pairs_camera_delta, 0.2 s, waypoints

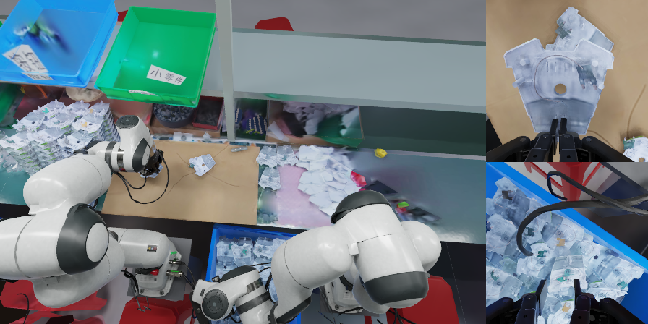R -69 501 968, 0 40 92, -46 -81 35, 35. L -375 37 1104, -4 46 89, 46 -78 43, 6. Camera 1155, 0 -40 -91

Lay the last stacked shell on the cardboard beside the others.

R: position x=+0 y=+0 z=+0 rotation rx=+0.0 ry=+0.0 rz=-0.1 grip=-1 | L: position x=+47 y=-25 z=+54 rotation rx=-3.3 ry=+14.7 rz=+25.3 grip=-6
